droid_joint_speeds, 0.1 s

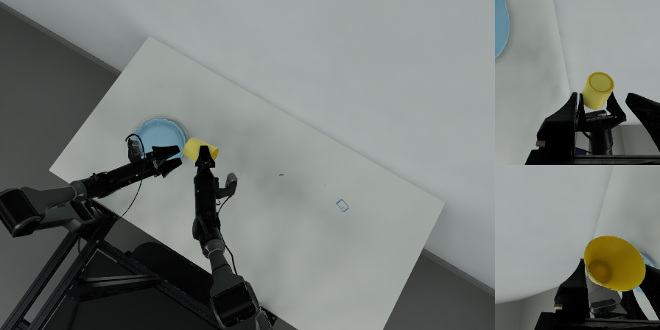R joints 57 104 -53 37 -33 72, 333 67 198, 77 57 -28, -32 -2 -95, 71. L joints -19 75 -13 18 -52 -106, 294 139 196, 82 -56 -13, 15 -1 99, 85. Camera 129 -204 1347, 21 13 -97, 52 -86 0

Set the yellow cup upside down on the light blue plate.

[0.00, 0.00, 0.00, 0.00, 0.00, 0.00, 0.40, -0.13, 0.40, -0.31, -0.18, -0.07, 0.11, 0.14]
